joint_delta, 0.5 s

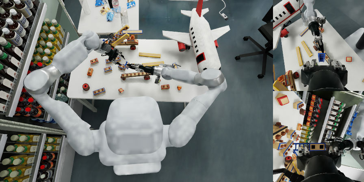R joints 32 46 -105 90 -29 7 50, 514 8 198, 28 96 -2, -24 9 97, 63. L joints -52 -53 86 -82 -43 -5 65, 529 45 238, -4 -51 -86, -82 51 -26, 46. Camera -27 -25 1216, 32 -1 -95, -6 -100 -1

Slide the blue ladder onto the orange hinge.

R500500500500500500500459 L524476507501508504471501
